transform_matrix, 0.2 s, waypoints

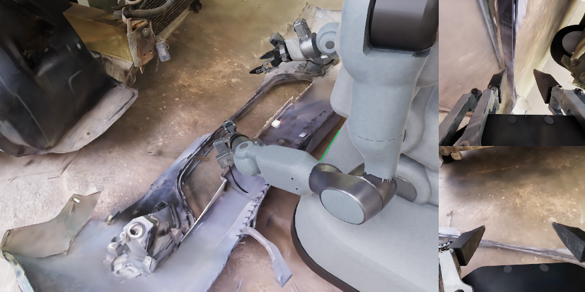R 416 -205 232, 79 14 -59, 15 -99 -3, 101. L 404 -14 76, 66 -60 -46, 55 -4 84, 44. Camera -46 689 954, 37 -53 -76, -82 -57 0
right matrix: 0.590 0.147 0.794 0.416 0.060 -0.988 0.139 -0.205 0.805 -0.034 -0.592 0.232; gripper: 0.101
left matrix: 0.519 0.547 0.657 0.404 0.799 -0.037 -0.600 -0.014 -0.304 0.837 -0.456 0.076; gripper: 0.044

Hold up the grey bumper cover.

left matrix: 0.515 0.560 0.649 0.405 0.792 -0.021 -0.610 -0.026 -0.328 0.828 -0.455 0.059
